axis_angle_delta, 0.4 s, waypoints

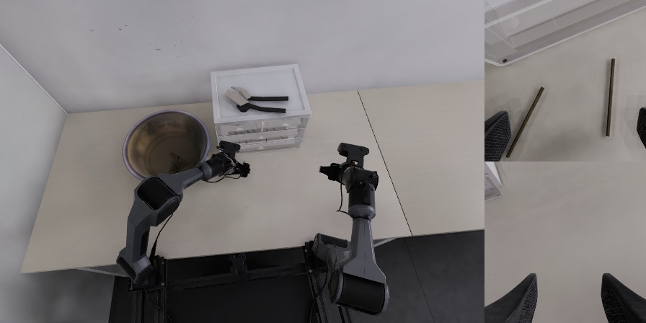R 221 -376 196, 48 -18 -86, -33 -94 2, 50. L 357 -13 33, 39 -13 -91, -34 -94 -1, 98. Camera -115 -32 988, 46 -2 -89, -9 -100 -2

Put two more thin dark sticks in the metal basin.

right position: 0.0 0.0 0.0; rotation: -0.72 -0.67 0.18 0.1; gripper: 5.0
left position: 0.0 0.2 -0.5; rotation: 0.70 0.69 0.16 0.5; gripper: 9.8
